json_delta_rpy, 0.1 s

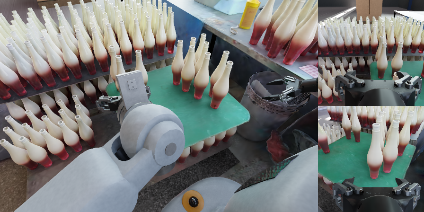R 304 -444 207, 75 32 -58, 39 -92 0, 102. L 494 115 348, 88 -17 -44, -18 -98 0, 101. Camera 107 237 705, 56 -38 -74, -56 -83 0

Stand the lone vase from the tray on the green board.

{"done": true}
